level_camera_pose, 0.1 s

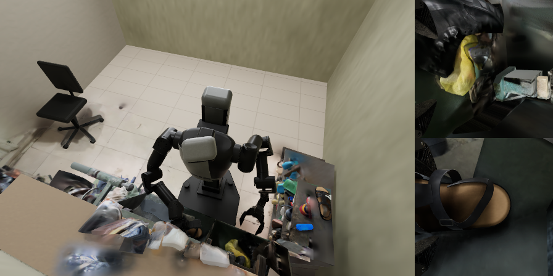R -148 1529 292, 8 100 -5, 14 -6 -99, 88. L 252 1409 289, -43 60 -68, -85 -1 53, 92. Camera 1533, 0 81 59, 100 0 0
R463882323508600495514494401088 L563852322457560432415499553092

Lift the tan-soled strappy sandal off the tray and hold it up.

R463882323508600495514494401055
